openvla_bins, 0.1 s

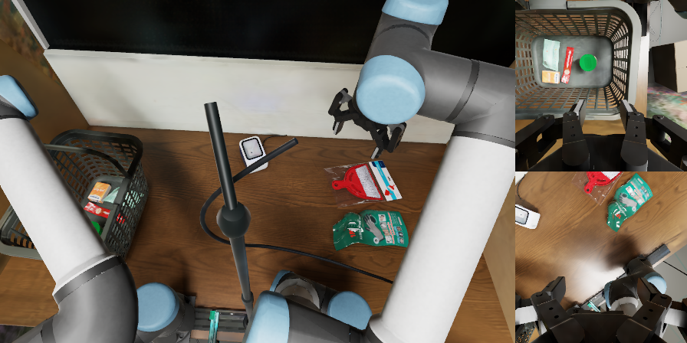R 204 -61 651, -1 55 83, 72 58 -37, 85. L -591 36 701, -1 56 83, -11 82 -55, 42. Camera 1081, 1 -55 -83

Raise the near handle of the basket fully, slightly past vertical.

128 128 128 128 128 128 255 127 145 139 128 128 128 127
